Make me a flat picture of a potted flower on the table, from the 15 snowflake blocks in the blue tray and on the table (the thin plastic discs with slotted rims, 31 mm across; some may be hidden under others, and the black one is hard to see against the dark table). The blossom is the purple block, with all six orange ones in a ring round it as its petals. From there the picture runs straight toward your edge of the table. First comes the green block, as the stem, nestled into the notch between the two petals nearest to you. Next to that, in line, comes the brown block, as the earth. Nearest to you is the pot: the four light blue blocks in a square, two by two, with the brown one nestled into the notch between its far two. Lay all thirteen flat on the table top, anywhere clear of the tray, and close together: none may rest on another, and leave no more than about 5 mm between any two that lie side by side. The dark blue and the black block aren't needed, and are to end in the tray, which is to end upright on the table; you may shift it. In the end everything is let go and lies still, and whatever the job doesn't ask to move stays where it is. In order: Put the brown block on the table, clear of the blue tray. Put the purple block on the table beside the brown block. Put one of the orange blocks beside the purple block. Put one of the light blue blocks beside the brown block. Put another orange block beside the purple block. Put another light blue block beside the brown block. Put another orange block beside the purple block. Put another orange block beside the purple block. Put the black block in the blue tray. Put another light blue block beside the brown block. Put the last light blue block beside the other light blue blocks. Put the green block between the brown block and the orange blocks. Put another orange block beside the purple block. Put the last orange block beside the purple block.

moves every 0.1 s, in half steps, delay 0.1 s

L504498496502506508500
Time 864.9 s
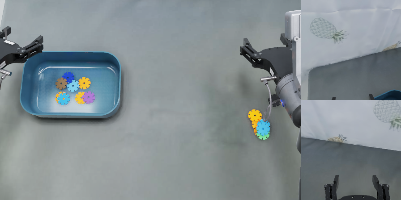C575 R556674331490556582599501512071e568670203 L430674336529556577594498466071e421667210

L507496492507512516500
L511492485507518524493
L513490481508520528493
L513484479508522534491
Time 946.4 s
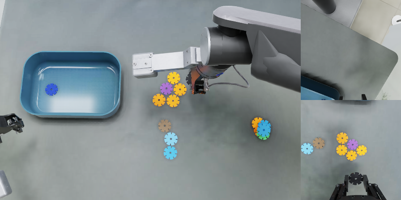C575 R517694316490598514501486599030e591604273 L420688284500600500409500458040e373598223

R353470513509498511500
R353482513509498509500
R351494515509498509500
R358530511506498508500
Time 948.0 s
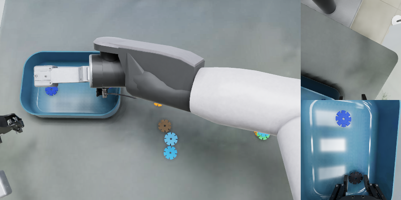C575 R464712323479594527502473596037e550625278 L420688284500600500409500458040e373598223

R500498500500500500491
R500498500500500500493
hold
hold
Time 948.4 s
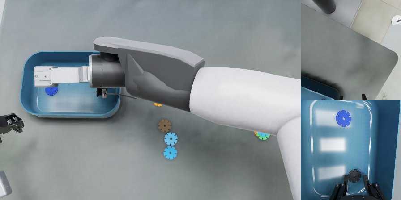C575 R464712323479594527502473596032e550624279 L420688284500600500409500458040e373598223

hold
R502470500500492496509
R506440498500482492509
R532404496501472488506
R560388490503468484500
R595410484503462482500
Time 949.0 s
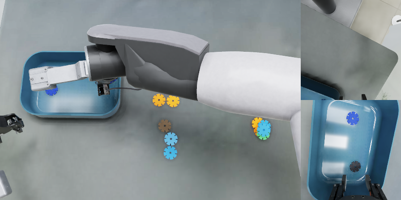C575 R468700319481596521486476596040e554613282 L420688284500600500409500458040e373598223

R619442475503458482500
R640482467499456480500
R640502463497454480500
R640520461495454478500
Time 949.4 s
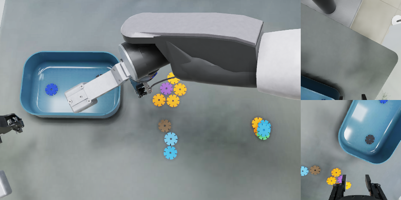C575 R490691312487598516454480586040e570595281 L420688284500600500409500458040e373598223

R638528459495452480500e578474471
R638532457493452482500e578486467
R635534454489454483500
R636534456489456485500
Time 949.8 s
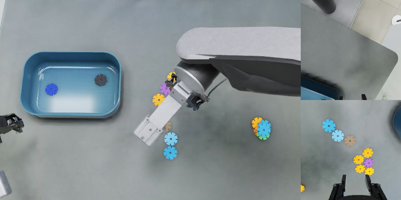C575 R517696304496600509424491565040e585589276 L420688284500600500409500458040e373598223

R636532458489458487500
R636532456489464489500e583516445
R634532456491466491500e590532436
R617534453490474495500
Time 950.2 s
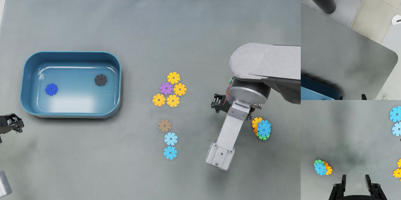C575 R544702296504600503407502538040e599588267 L420688284500600500409500458040e373598223

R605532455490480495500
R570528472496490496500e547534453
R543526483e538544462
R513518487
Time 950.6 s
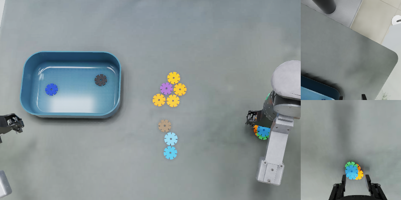C575 R562708290507600500404507526040e610593257 L420688284500600500409500458040e373598223

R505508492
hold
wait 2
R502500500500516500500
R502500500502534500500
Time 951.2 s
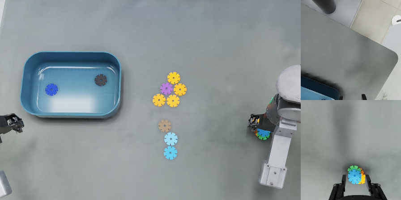C575 R563709289507600499404507528040e612596254 L420688284500600500409500458040e373598223

R502500502506552500500
R502502500506562502500e517524477
R502502498506570504500e518528475
R502502496506576504500
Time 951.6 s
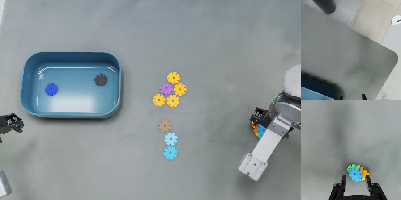C575 R563709290506600500423504563040e614598252 L420688284500600500409500458040e373598223

R500502496506580504500
R500502498506584504500
R502502496504582504500
R500502496504580504500
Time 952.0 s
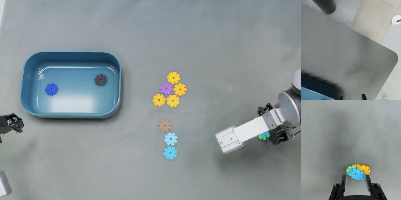C575 R563709289504600502472499596040e617603247 L420688284500600500409500458040e373598223

R500502498504574504500
R500502496504568504500e512542469
R502502496504558504500e510540469
R500504492502550506500
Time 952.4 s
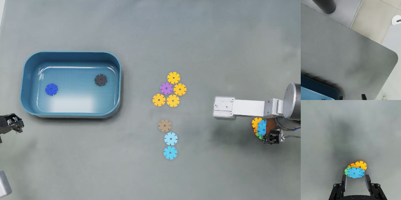C575 R564709290503600504524495597040e619609243 L420688284500600500409500458040e373598223

R502504494500530504500
R502504496500512500500
R502502498
hold
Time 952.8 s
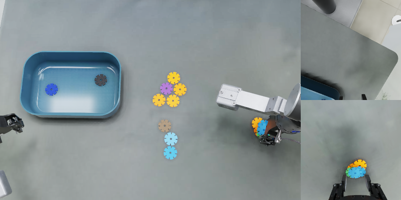C575 R564709289503600505542494591040e619613240 L420688284500600500409500458040e373598223

hold
hold
R498506500
R496510502
R498514502
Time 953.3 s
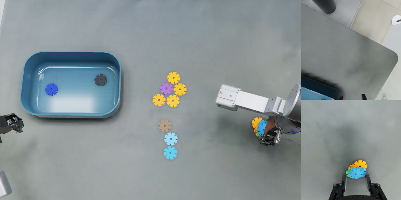C575 R564710289503600505542495591040e619613240 L420688284500600500409500458040e373598223

R500518502
R500516500
R500512500
R500508500498500502495e498490508
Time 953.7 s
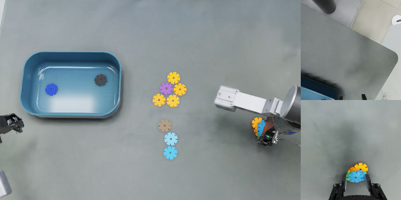C575 R563713290503600505542494591040e619615241 L420688284500600500409500458040e373598223

R500508500500502502495e499488510
R504502506502500498486
R502500502500500498489
R502500502500500500493
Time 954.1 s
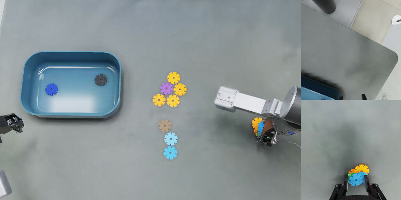C575 R563714289502600504543495590031e618613242 L420688284500600500409500458040e373598223

hold
R502500502500500500495
R502500500500500500495
R500482500500500500506
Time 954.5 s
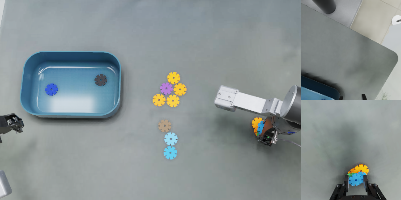C575 R563714290502600504543495590030e618613242 L420688284500600500409500458040e373598223

R500464500
R500450504
R500448504
R500468504
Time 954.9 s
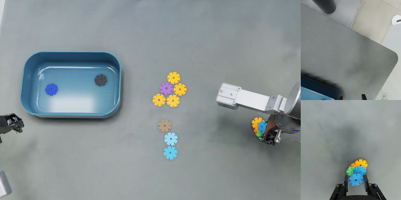C575 R563707289502600503543496590030e619610241 L420688284500600500409500458040e373598223

R500486506
hold
hold
hold
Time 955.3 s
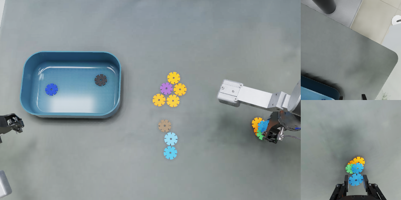C575 R563704290502600504543495590030e619609241 L420688284500600500409500458040e373598223

hold
R472502498500494500500
R444502495500490500500
R399504492498482500500
R379506493498478500500
R372502500500474500500
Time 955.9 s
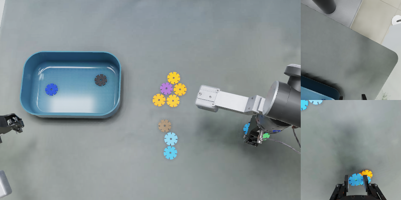C575 R550705288501600503536497593030e613609251 L420688284500600500409500458040e373598223

R370504498498474500500e402490604
R367506494498472500500e390492597
R366506496498472500500
R367506494498474500500
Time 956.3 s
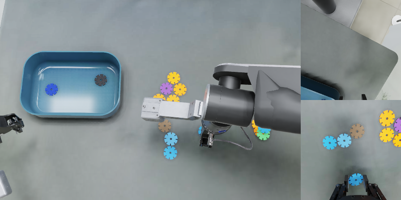C575 R524706287501600502519498598030e594607270 L420688284500600500409500458040e373598223

R367508492498476500500
R395520490498480500500e392492541
R425532493498482502500e410482530
R470532502500488500500
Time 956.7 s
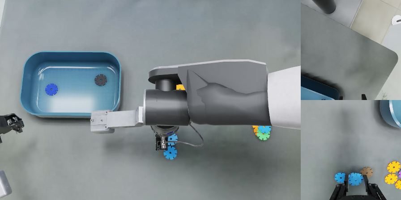C575 R501709286500600500504500600030e574609280 L420688284500600500409500458040e373598223

R490528503
R498518500
R498512496e474472508
R498506498e472462508
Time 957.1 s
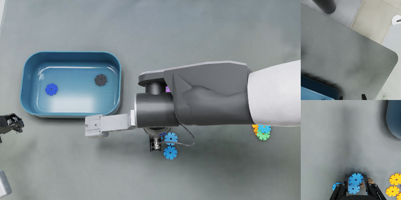C575 R498714285499600499501501600030e568607282 L420688284500600500409500458040e373598223

R504500508
R502500506
R498500500
hold
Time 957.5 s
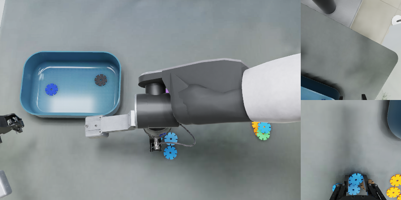C575 R499714286500600500500500600030e565603283 L420688284500600500409500458040e373598223

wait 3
R502500500
R504500500
R504500500
Re484476503
Re484476503
R504498506
hold
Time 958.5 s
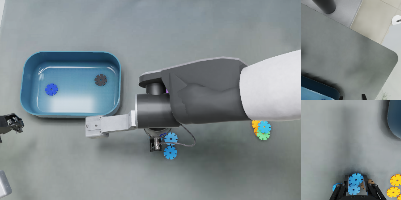C575 R499714286500600500500500600030e563600283 L420688284500600500409500458040e373598223

R500502496
hold
hold
hold
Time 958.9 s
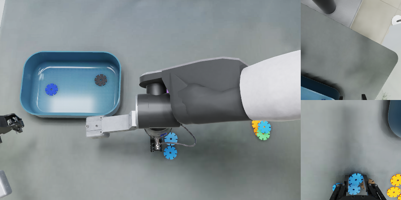C575 R499714286500600500500500600030e563600283 L420688284500600500409500458040e373598223

hold
hold
hold
R500500500500500500514
hold
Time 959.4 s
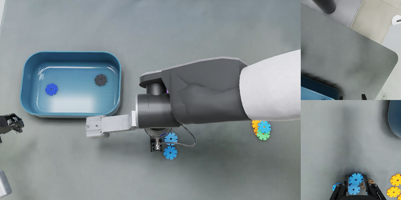C575 R499714286500600500500500600032e563600283 L420688284500600500409500458040e373598223

R500500500500500500496
R500500500500500500491
R500500500500500500493
hold
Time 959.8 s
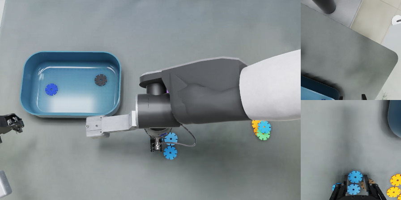C575 R499714286500600500500500600032e564600283 L420688284500600500409500458040e373598223

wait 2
R512478501498508500509
R522454501498516500509
R565458512498526502506
R601476514496530504500e598462472
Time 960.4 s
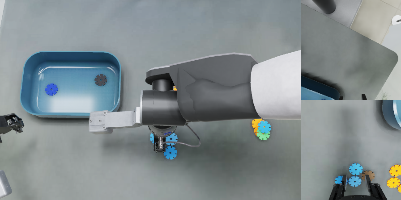C575 R503710286500600499508501600040e569597281 L420688284500600500409500458040e373598223

R629492514494536504500e614466459
R633496514494538502500
R635498514492542502500
R633498514492542502500
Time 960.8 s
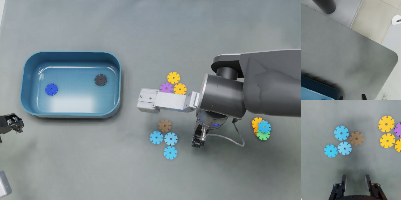C575 R527708288496600495532506595040e590593273 L420688284500600500409500458040e373598223

R633498514492540502500e601508420
R631498512492536502500e593516416
R615502511494534502500
R599502510494530500500
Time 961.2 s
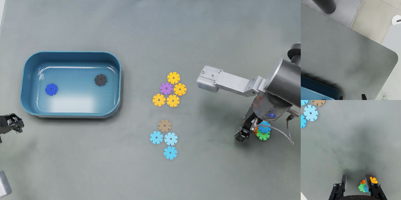C575 R552707290492599490555512583040e608593259 L420688284500600500409500458040e373598223

R567508508496518500500
R543514507500510500500e519520477
R520510501e513520485
R506506498
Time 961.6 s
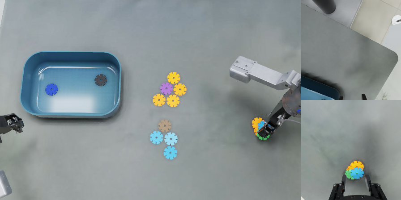C575 R564709291491599490563514576040e613594253 L420688284500600500409500458040e373598223

hold
hold
hold
R500508502500510498500
R498518502500520498500
